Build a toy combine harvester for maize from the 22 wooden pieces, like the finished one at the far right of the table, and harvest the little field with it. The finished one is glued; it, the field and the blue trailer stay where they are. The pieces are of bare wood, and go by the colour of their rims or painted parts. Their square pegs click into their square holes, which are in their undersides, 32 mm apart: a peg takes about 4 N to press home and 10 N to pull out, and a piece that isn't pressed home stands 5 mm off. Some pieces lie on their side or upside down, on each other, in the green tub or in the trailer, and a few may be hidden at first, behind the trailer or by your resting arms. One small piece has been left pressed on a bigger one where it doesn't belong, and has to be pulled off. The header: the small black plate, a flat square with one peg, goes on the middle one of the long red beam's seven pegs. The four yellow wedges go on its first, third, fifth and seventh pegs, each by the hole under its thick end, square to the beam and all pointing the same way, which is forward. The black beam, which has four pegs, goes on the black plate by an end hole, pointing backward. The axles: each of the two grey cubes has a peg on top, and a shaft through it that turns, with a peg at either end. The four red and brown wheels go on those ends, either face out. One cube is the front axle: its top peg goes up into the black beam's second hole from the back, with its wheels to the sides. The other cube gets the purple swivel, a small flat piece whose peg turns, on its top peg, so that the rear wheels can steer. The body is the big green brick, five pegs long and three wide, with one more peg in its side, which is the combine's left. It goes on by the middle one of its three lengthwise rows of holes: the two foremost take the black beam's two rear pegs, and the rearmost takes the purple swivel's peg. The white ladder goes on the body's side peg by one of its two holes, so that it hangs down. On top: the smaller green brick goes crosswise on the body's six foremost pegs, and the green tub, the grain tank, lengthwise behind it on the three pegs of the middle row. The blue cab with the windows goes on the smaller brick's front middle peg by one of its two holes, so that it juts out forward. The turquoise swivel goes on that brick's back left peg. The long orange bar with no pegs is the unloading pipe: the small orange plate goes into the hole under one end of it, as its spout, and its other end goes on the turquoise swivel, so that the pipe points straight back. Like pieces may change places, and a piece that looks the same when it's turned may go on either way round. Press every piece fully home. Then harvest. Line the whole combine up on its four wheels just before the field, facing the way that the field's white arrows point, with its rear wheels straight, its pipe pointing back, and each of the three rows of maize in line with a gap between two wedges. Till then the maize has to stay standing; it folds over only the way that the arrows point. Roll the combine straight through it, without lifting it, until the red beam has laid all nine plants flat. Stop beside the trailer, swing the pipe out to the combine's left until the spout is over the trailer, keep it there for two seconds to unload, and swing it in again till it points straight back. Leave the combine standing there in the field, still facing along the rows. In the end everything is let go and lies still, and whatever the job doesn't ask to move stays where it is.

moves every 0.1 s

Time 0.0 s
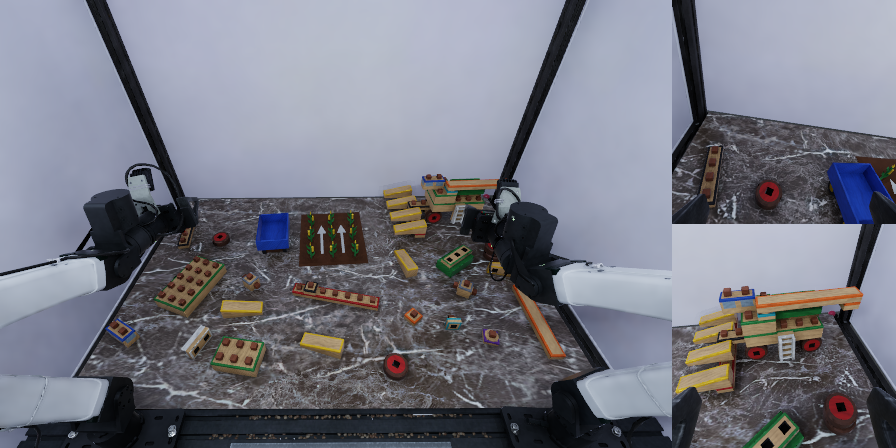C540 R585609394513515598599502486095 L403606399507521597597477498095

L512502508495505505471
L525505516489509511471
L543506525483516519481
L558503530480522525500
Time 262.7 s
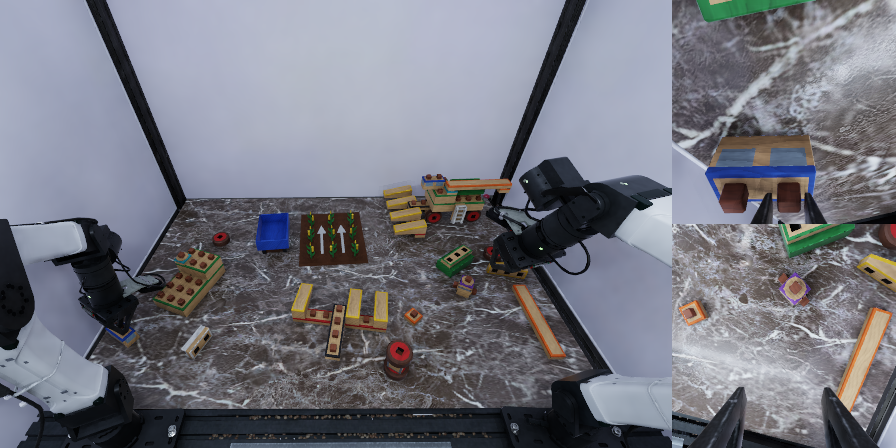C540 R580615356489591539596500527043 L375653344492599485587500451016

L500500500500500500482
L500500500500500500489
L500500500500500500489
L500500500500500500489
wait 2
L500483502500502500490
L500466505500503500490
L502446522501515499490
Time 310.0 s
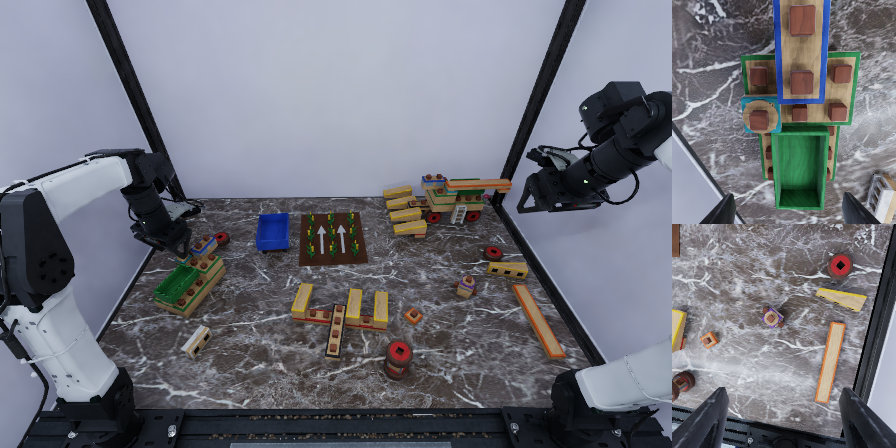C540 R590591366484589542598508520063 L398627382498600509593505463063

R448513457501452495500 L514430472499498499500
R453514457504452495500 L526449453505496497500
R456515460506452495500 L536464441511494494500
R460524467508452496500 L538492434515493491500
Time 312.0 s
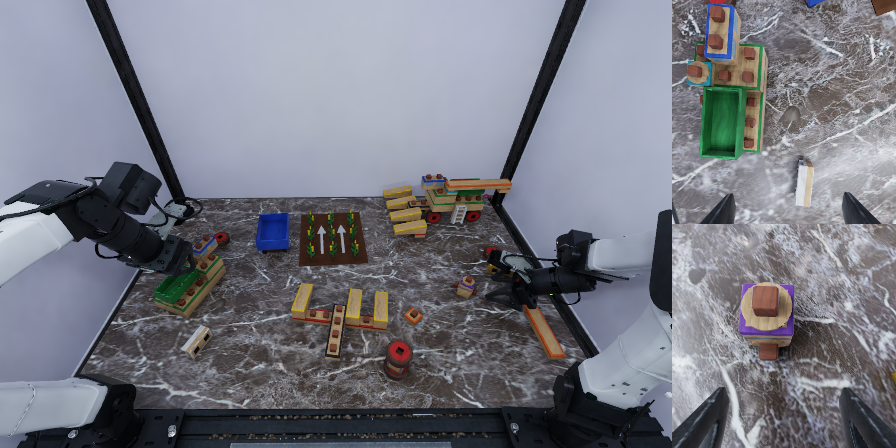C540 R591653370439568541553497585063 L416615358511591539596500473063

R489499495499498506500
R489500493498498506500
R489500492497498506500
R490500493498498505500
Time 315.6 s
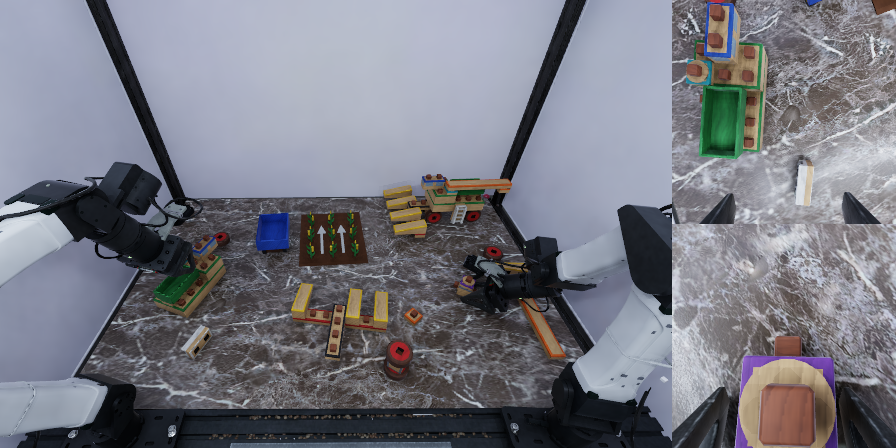C540 R579661374435565539553501585056 L416615358511591539596500473063

R500500500500500500460
R500500500500500501460
R499499499500500501470
R499499499499500501470
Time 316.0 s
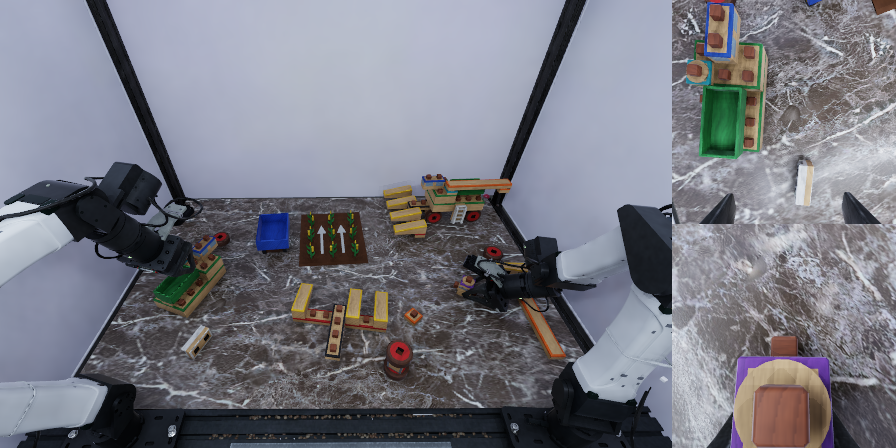C540 R579661374435565540553501585031 L416615358511591539596500473063

R499499499500500501470
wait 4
R500484501499500500490
R501469502
R508449514496500493490
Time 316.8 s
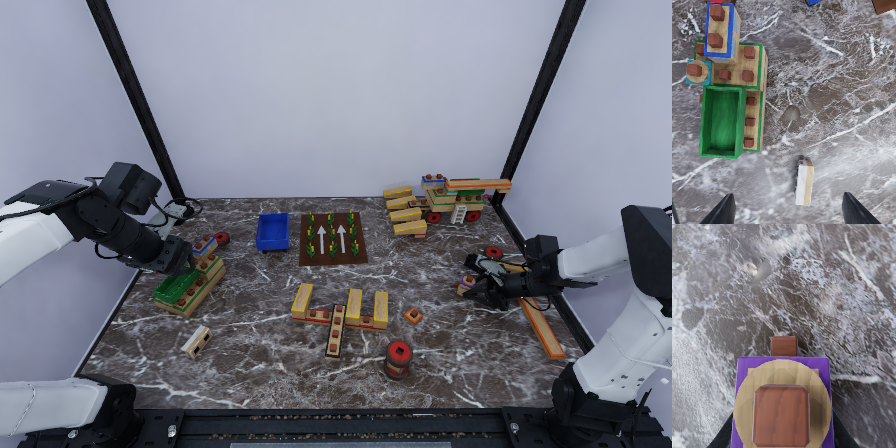C540 R579658374435566538553503585031 L416615358511591539596500473063

R514433528495500486490
R524437533489500475490
R529453524482500467490
R535484511475499461490
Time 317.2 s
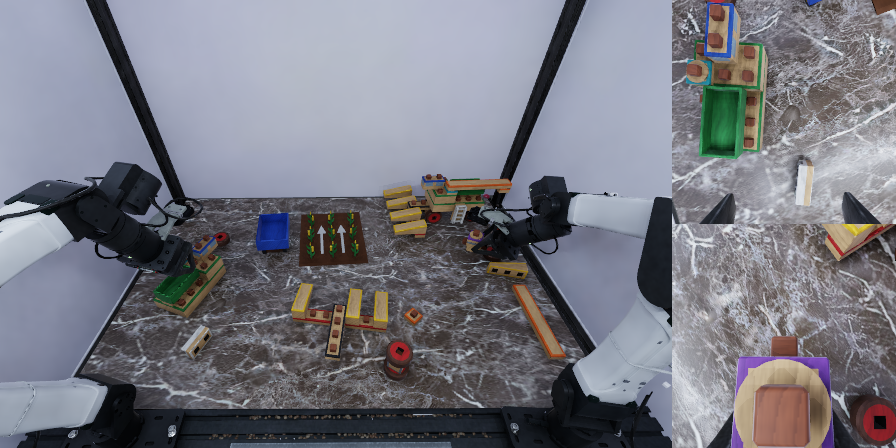C540 R585635391450577539554493584031 L416615358511591539596500473063

R541507504471498457490
R545519500471496455490
R548516500473494454490
R549506501477491453490
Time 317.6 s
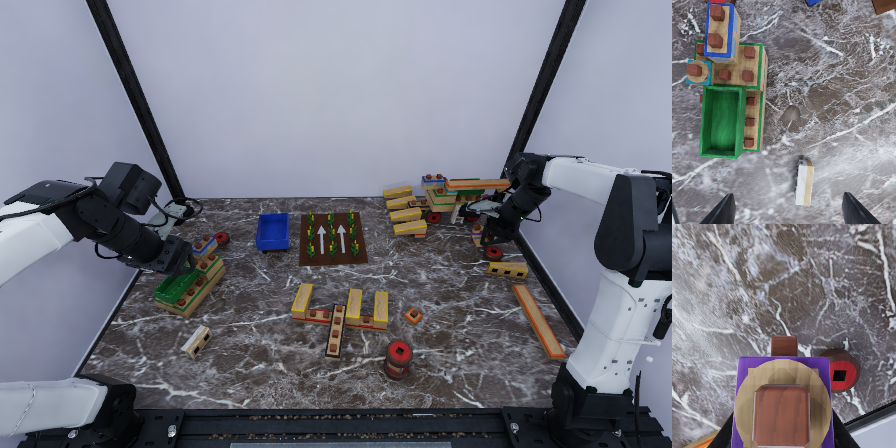C540 R594639398483597516549494587031 L416615358511591539596500473063

R549499502478488453490
R547494502479486453490
R546491501478485453490
R544492499479484455490
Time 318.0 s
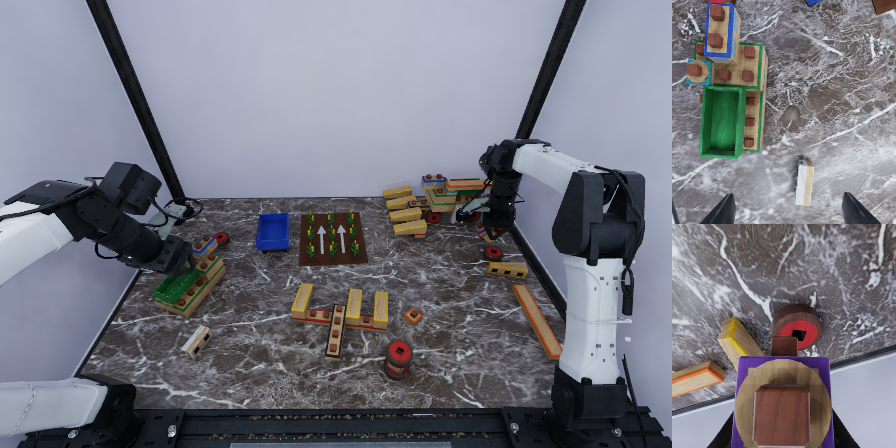C540 R603640404520598501537491592031 L416615358511591539596500473063

R541492498480484457490
R537497496482484461490
R532500498484485464490
R526503499487487472490
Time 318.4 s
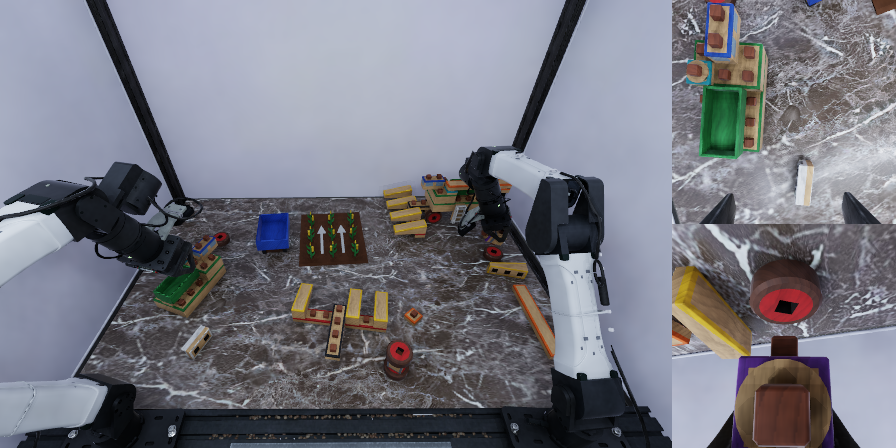C540 R610644405549587491524496597031 L416615358511591539596500473063

R521505501491489478490
R514502501494492484490
R509500501496494488490
R504501500496495490490
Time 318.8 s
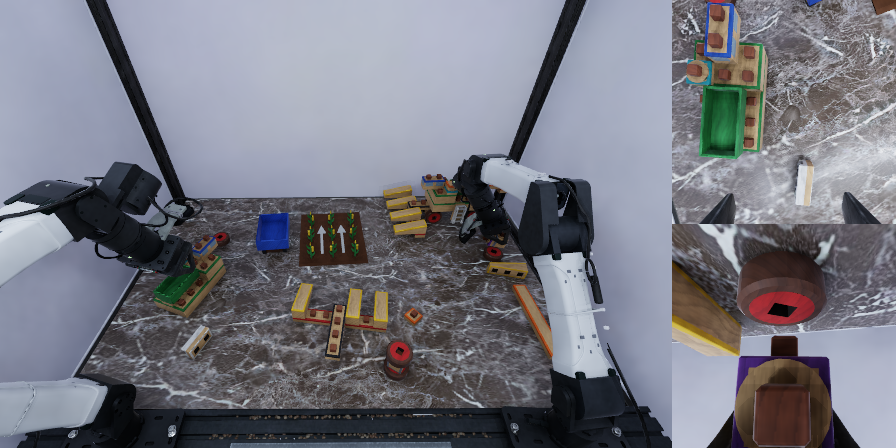C540 R612646405558581490519498598031 L416615358511591539596500473063

R502503499496496492490
R503501499497496493490
R506497499498497493490
R507495499498497493490
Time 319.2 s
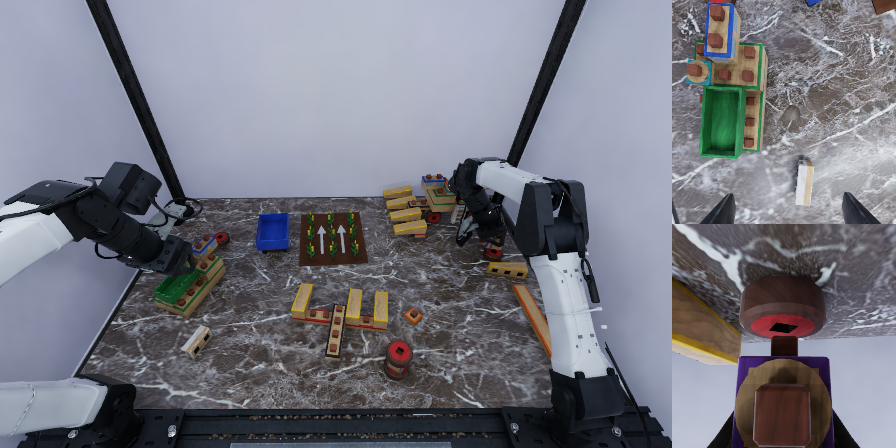C540 R611648406559580490518499598031 L416615358511591539596500473063

R508495498498497493490
R508495498498497493490
R508495498498497493490
R507494498498498494490
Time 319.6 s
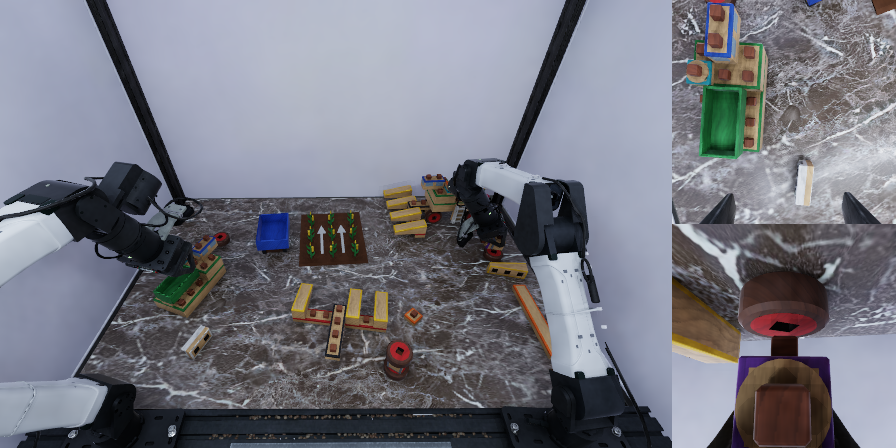C540 R612648406561579490517499599031 L416615358511591539596500473063

R505494499498498495490
R503495499498498497490
R501497498
R500498498
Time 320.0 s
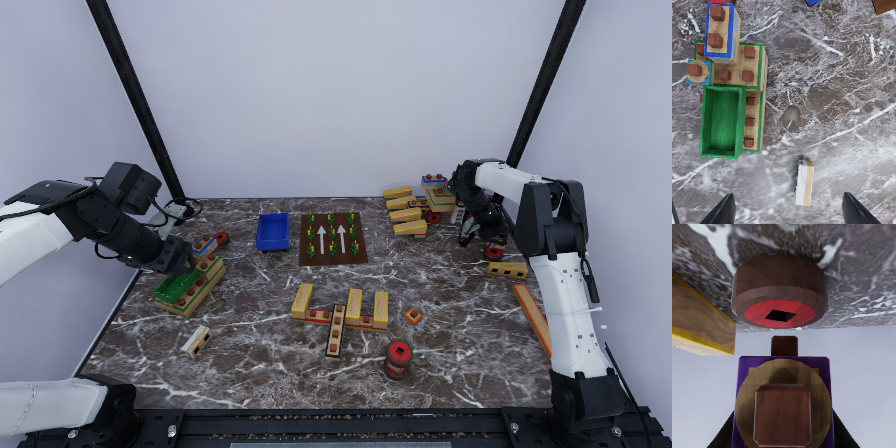C540 R613647406564577491516499599031 L416615358511591539596500473063

R500499498
hold
hold
hold
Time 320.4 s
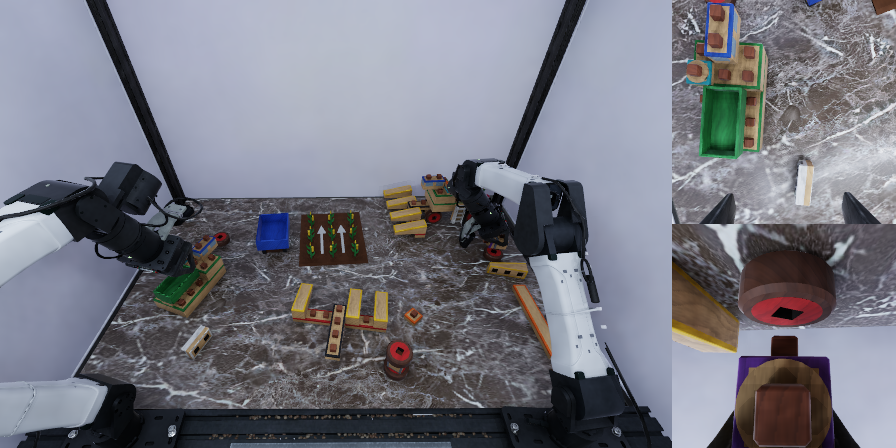C540 R613647405564576490515501599031 L416615358511591539596500473063

hold
hold
hold
R491484507506499501490 L500500500500500500513
R483469513511497502490 L500500500500500500513
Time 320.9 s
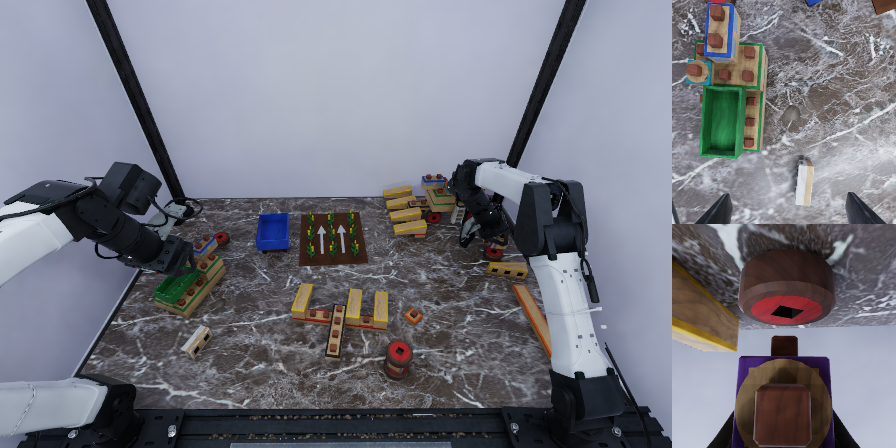C540 R612646406564576491514500599031 L416615358511591539596500473071

R473447517517495503490 L500500500500500500508
R466430518521493504490
R465415514524493506490
R466406510526493507490
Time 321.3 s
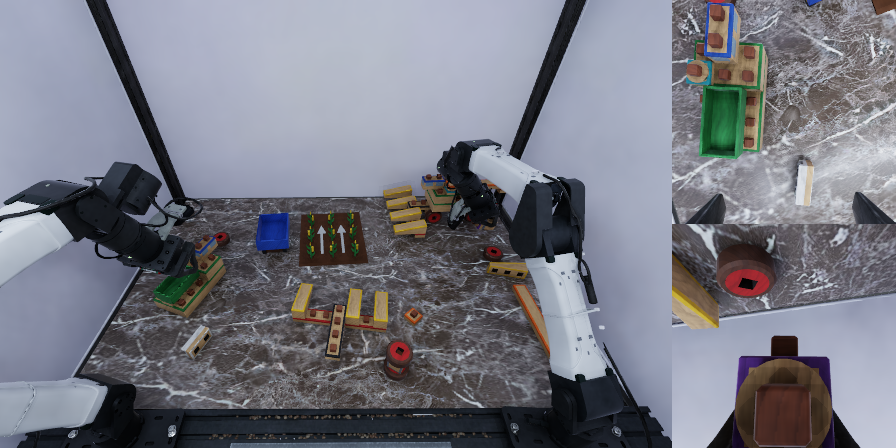C540 R602631412562578509506483598031 L416615358511591539596500473075

R468406502526493507490
R469410496525493508490
R467415492524492508490
R466416491525492509490
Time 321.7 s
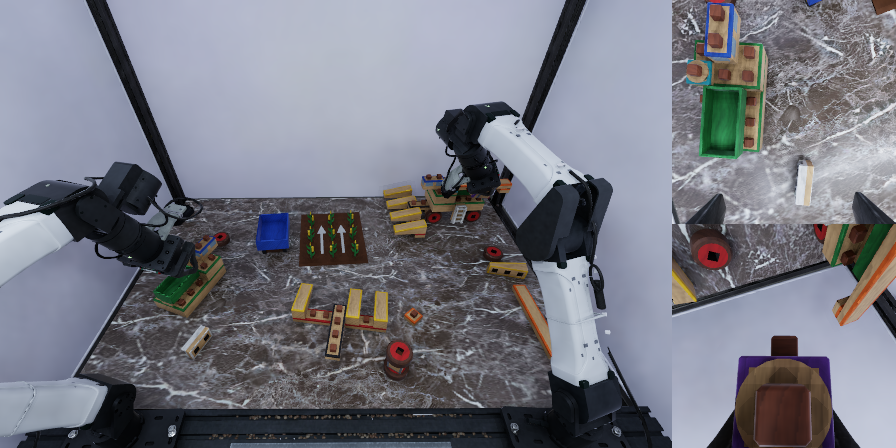C540 R591605412555577533499461592031 L416615358511591539596500473075

R454434502527490511490
R442451513528488513490
R431472526528487514490
R423486537528487516490
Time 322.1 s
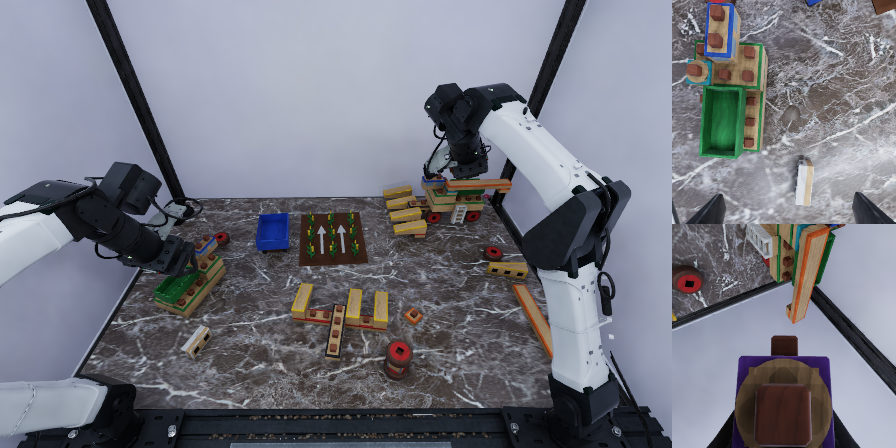C540 R575593413544572554491444582031 L416615358511591539596500473075

R418493540528487518490
R415492538529487520490
R412487532530486522490
R409480525531486524490
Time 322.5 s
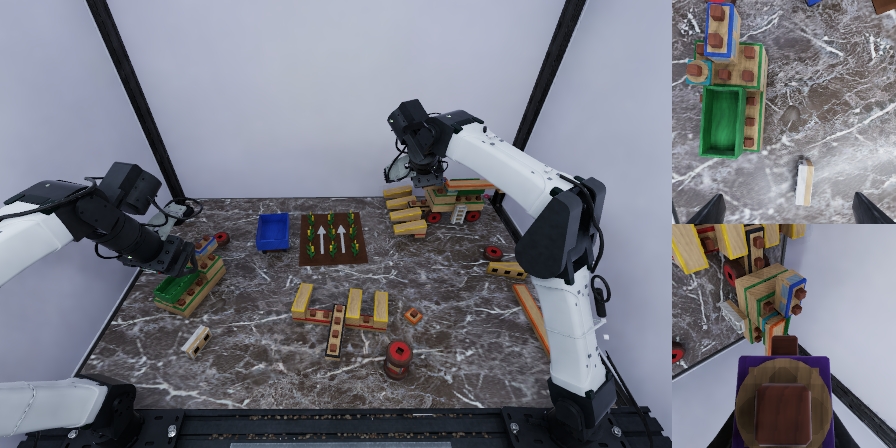C540 R551600420529565570486430570031 L416615358511591539596500473075

R408471517532485527490
R409464510533485529490
R410459500532484531490
R412455494532484533490
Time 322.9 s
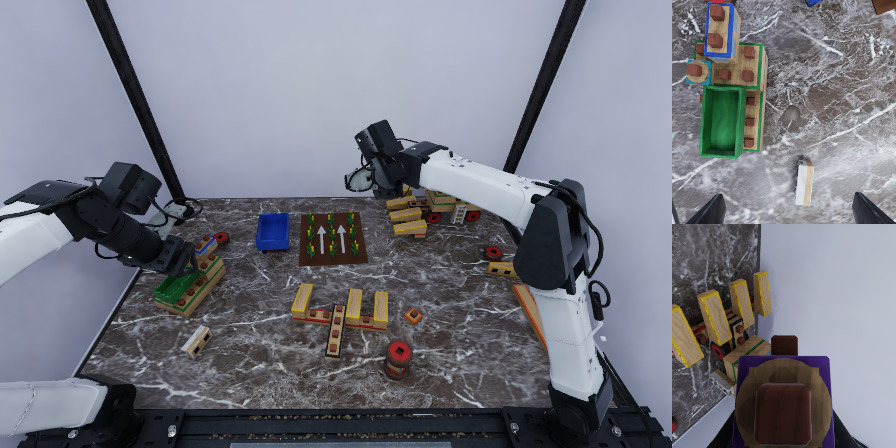C540 R524603420507553584488417554031 L416615358511591539596500473075

R414452484531484534490
R417449476530483536490
R423447466529483537490 L506484502499500497500
R428443459529482539490 L512469503497500493500
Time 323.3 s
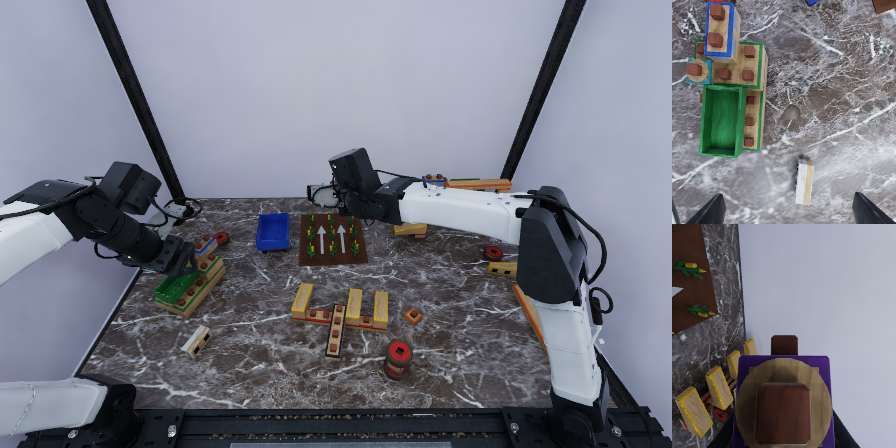C540 R500604411484537592497407537031 L416614358511591539596500473075

R436441450528482541490 L525448506493500485500
R442439444527481542490 L537439506489499478500
R452445436526481544490 L550451502481499470500
R460449431525481546490 L560466497475499464500
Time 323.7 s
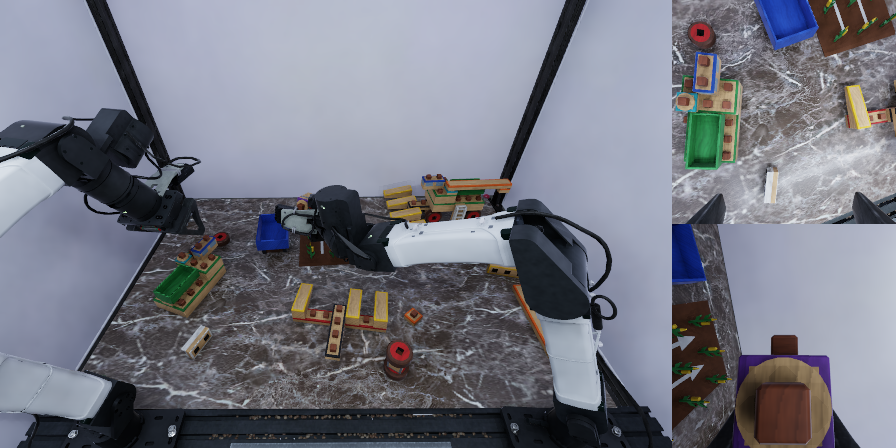C540 R481604393461515591514404522031 L426595363529589536594480473075

R475453433522483545490 L564477493469499460500
R486454437520484544490 L567478494467499458500
R497455451517488539490 L565471496467499457500
R504460462514490534490 L563466498467499457500
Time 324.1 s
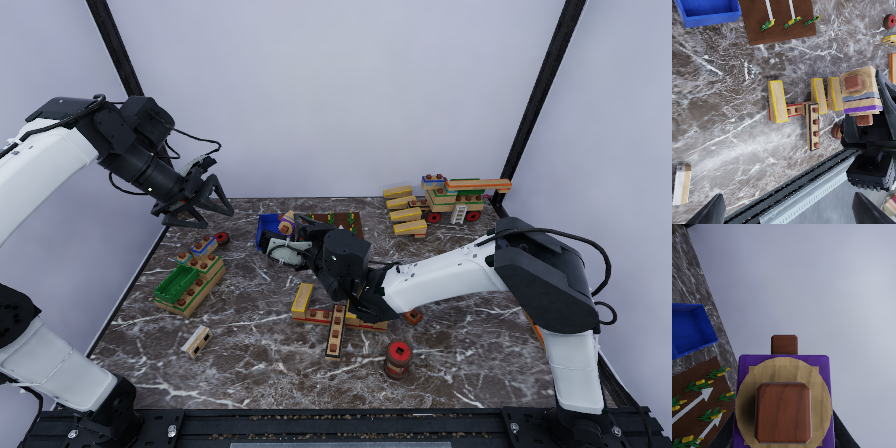C540 R474602377449494586535407514031 L440591365555582515583447483075

R506466477510493526490 L555465497469499461500
R507473486508495520490 L549466497470500465500
R506479492506496515490 L543478495478501474500
R505483493505496512490 L540488493484502481500
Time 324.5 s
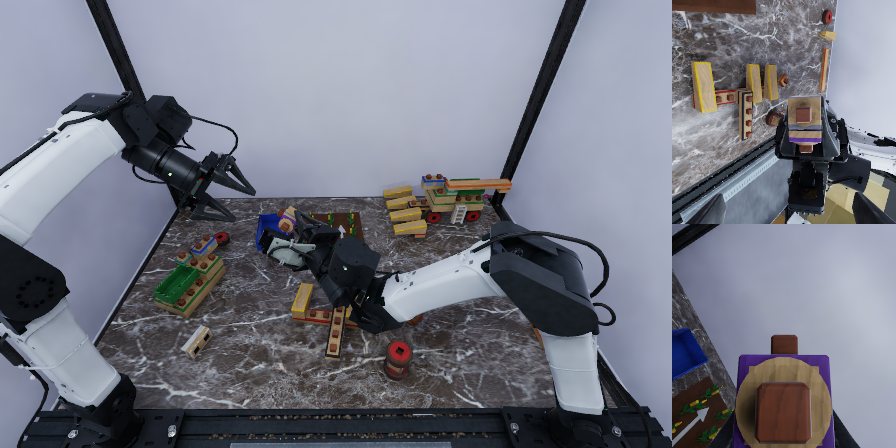C540 R475596372449481584548413509031 L455584366578562498562422503075

R504487494504496509490 L529494493490502487500
R503489494503496508490 L519496496494501491500
R502490495503496507490 L510494499497500493500
R502488496503497507490 L507493498498501494500
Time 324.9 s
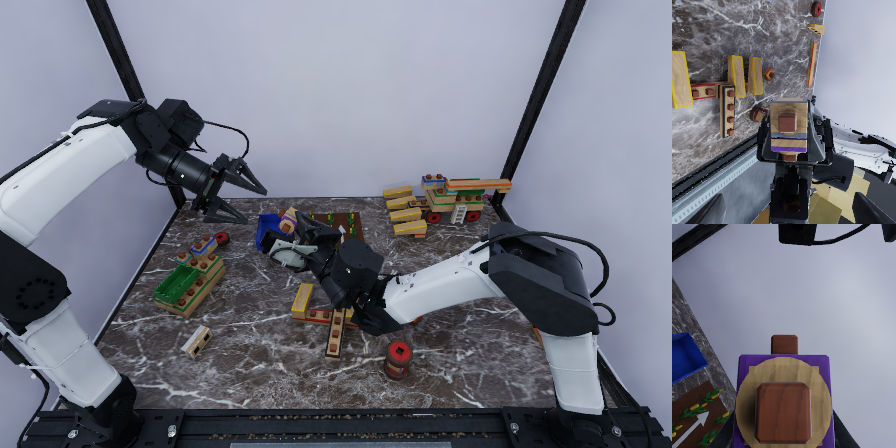C540 R475595371448478583550414509031 L459585365581558495558419507075

R502488497502498507490 L507494497498502494500
R502491499501499505490 L506494496498502495500
R502495500500500503490 L505495496498502496500
R501498500 L504497497499501497500
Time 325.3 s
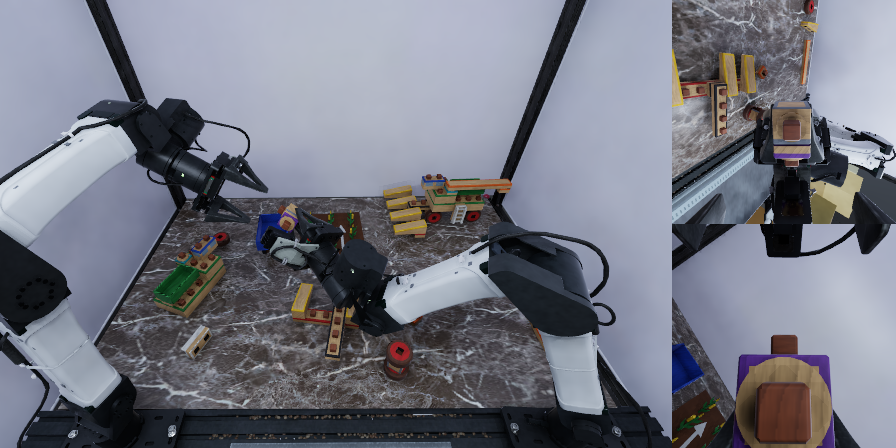C540 R475593371448474581554416508031 L461583365583555493555417508075

L503499498
hold
hold
L499498499
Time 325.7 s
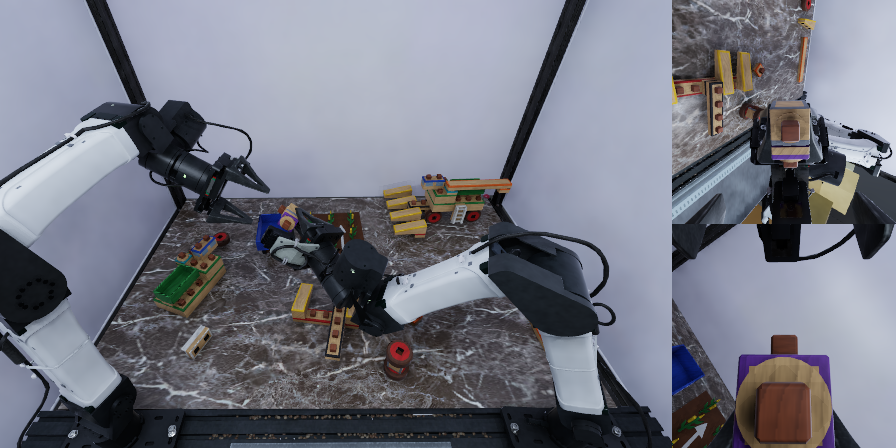C540 R475593371448474581554416508031 L461584365584554492554417509075

L499498499
L499498499
hold
hold
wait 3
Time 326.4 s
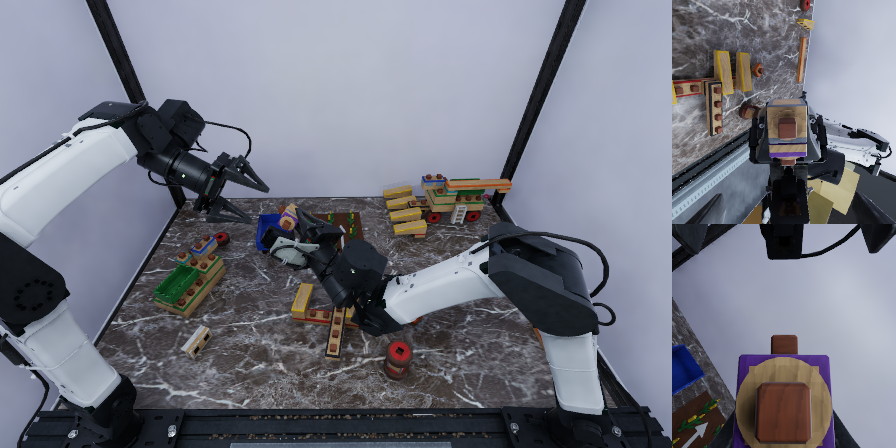C540 R475593371448474581554416509031 L461583364584554492554416508075

hold
hold
hold
hold
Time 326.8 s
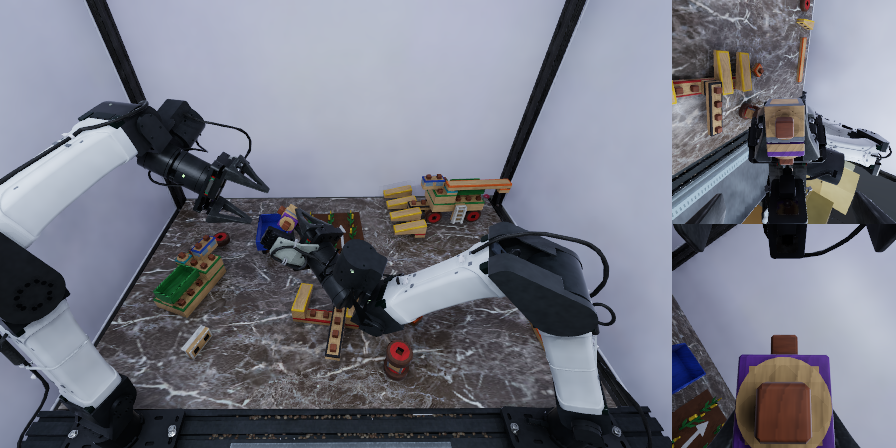C540 R475593371447475581554416509031 L461583364584554492554416508075

L503504501
L506507501
L511510501
L513512501
L514513502
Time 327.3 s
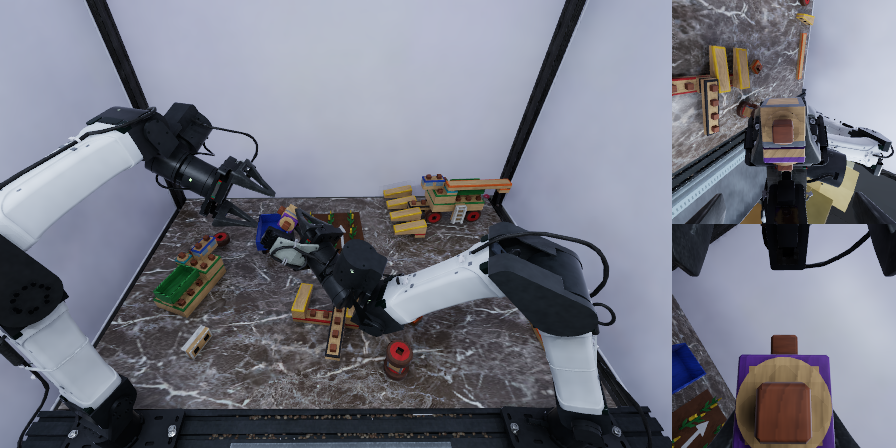C540 R475593371447475581553416509031 L465585363584553491554416508075

L513512504
L512511505
L511511506
L511511506
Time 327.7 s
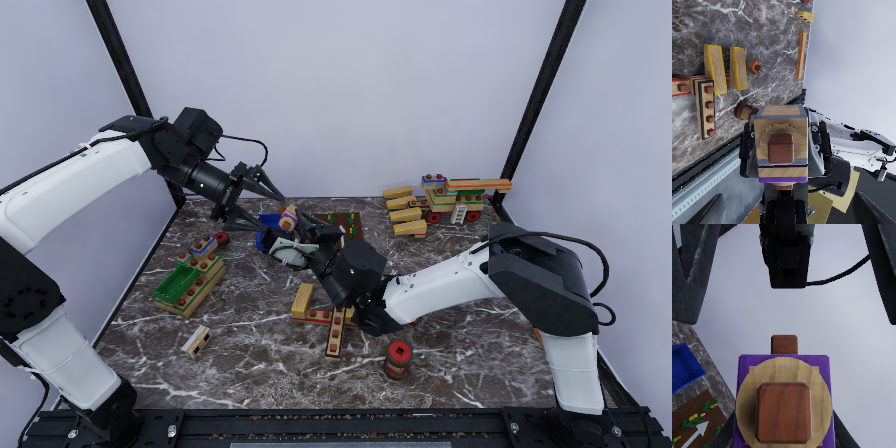C540 R475593371447475581554416509031 L468587362584553490554416508075

L511512505
L512510504
L512509503
L508507504
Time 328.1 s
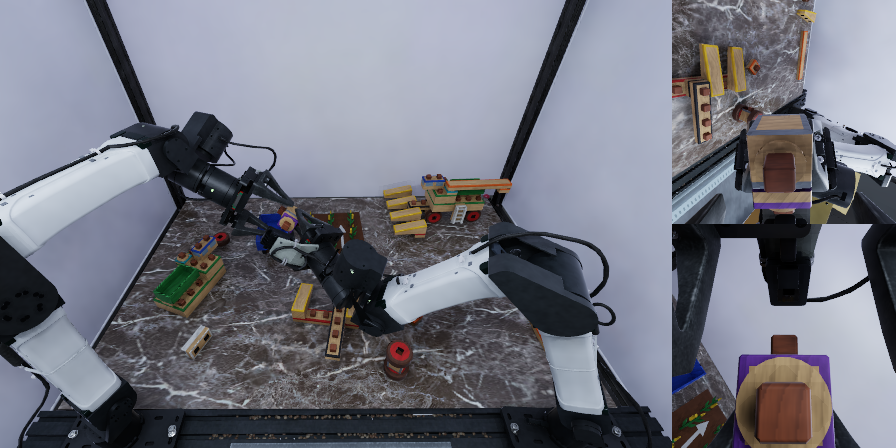C540 R475593371447475581554416509031 L472589362584553490554416508075

L504505506
L501504506
L500504506
L499505505
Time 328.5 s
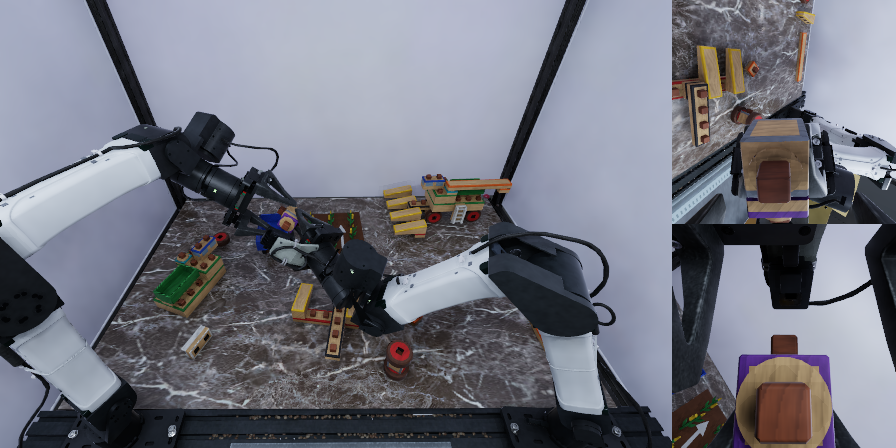C540 R475593371447475581554416509031 L473589362584553491554416508075

L499505505
L499504504
L499503503
L499501502
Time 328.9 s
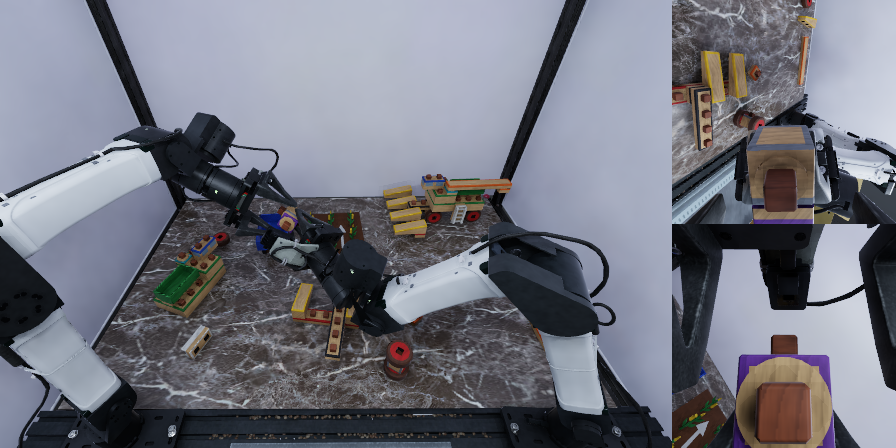C540 R475593371447475581554416509031 L473590363584554492554416508075

hold
hold
hold
L500500500500500500460
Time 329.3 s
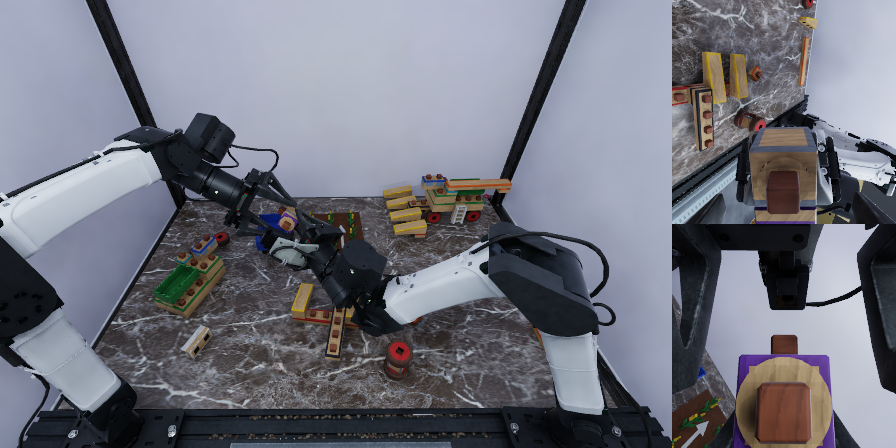C540 R475593371447475581554416509031 L473591363584554493555417508068

L500500500500500500460
L500500500500500500460
L500500500500500500463
L500499500500500500469
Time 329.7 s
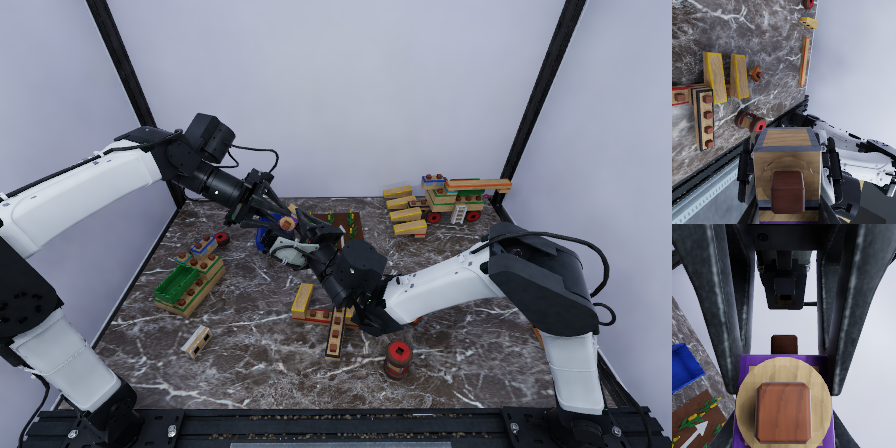C540 R475593371448475582554416509031 L473591363584554493555417508030

L500499500500501500471
L500499500500501500471
L500499500500500500471
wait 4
R500500500500500500514
R500500500500500500514
R500500501500500500513
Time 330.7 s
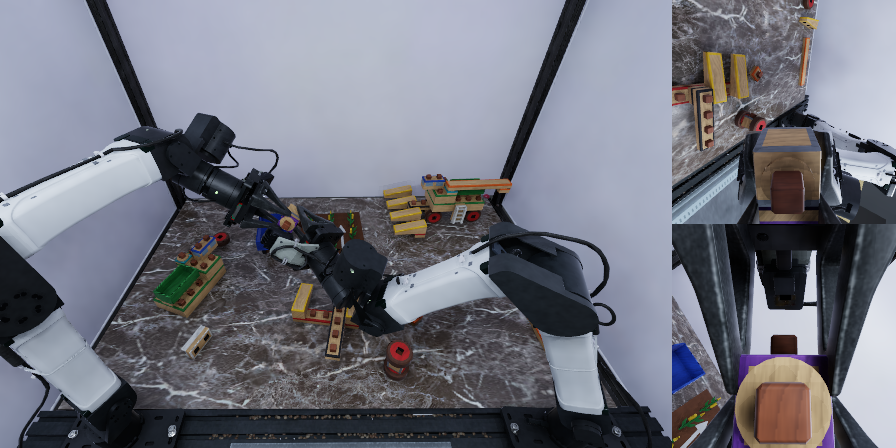C540 R475593371448475582554416509043 L473591363584554493555417508030

hold
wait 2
R509505487
R519510473
R532513491493500498500
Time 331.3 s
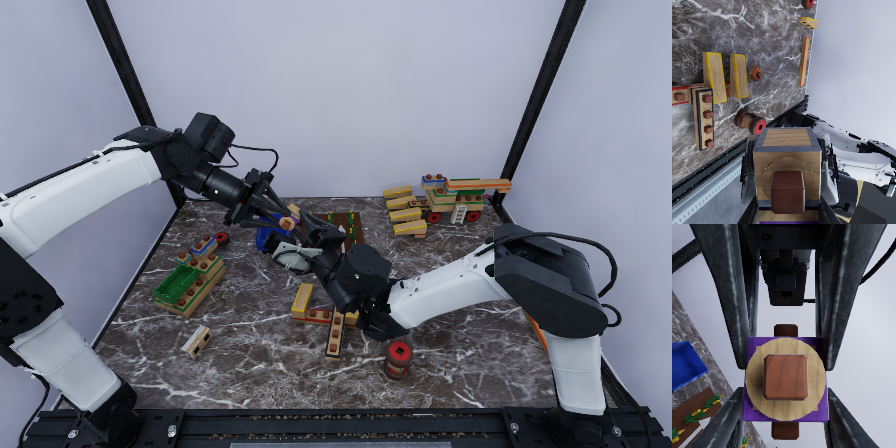C540 R477594366446476581553416510043 L473590363584554493555417508030

R540512517487502495500
R547509547479504494500 L494505516504499504490
R552515565473506493500 L489509531509498507490
R560527565467508492500 L475521547513497516490
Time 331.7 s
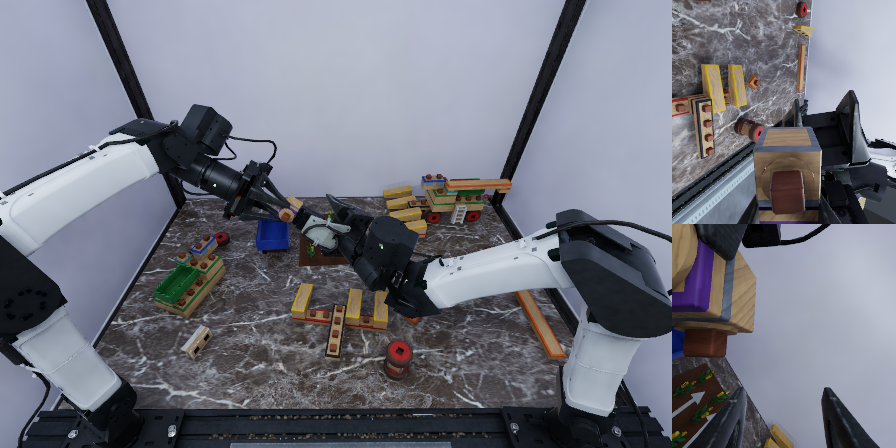C540 R493589378451488586554418519043 L472588367583556498556417503030

R560538557463506492500 L465535561516497522490
R558545539460505494500 L453540562518499527490
R561544528458506496500 L446541558519501529490
R568543514457508499500 L438539549517504532490
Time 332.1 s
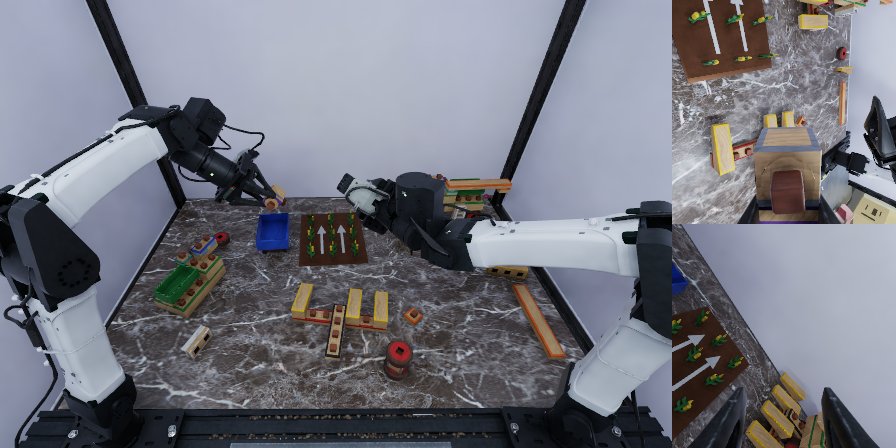C540 R514594393460518590555426539043 L459595387569571513572431492030

R574540506457511501500 L434538545516506533490
R576539493458514503500 L429538540513509534490
R576539484457515505500 L425539535509510535490
R574539472458517506500 L423540529505512536490
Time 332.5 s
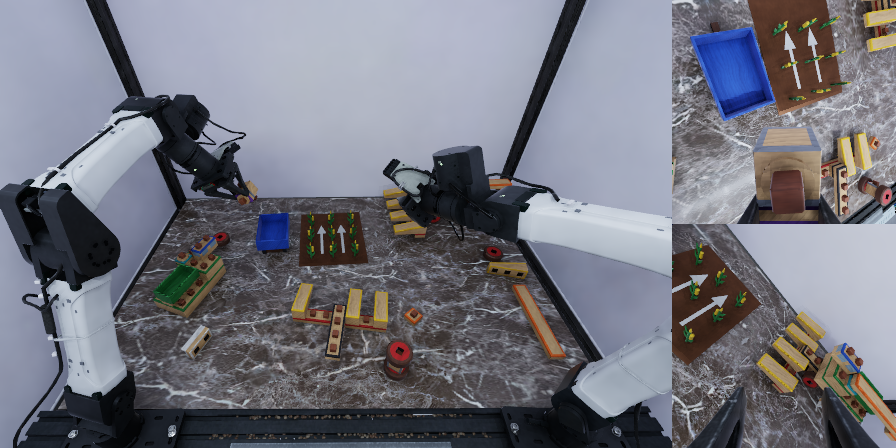C540 R538597393471545584565445552043 L439603401547585523588457481030

R574538464458519507500 L422541525503513536490
R570536453459521508500 L430550524500514532490
R567534446459522509500 L438559526497513529490
R562538440460523510500 L451569529496512524490
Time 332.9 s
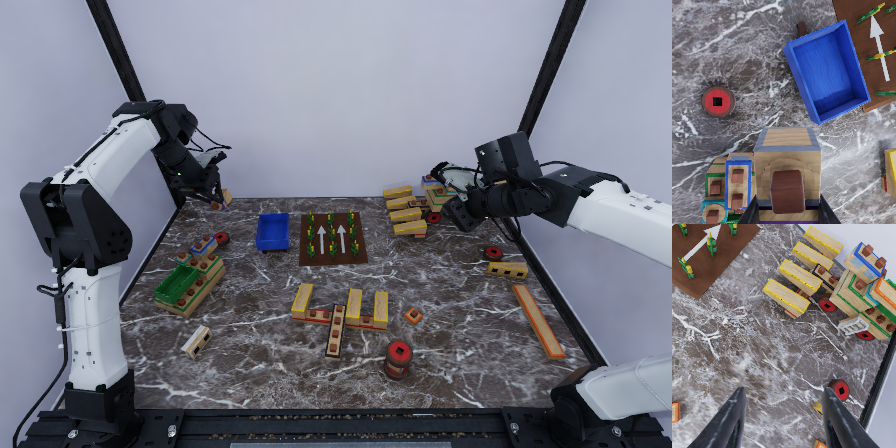C540 R560601382481568571581469551043 L419615410523595522594483471030

R558542435461525510500 L460575532496511520490
R548545436464524509500 L467571530498510516490
R540548438466522509500 L470568527498508514490
R529548447469518507500 L477558519499506510490
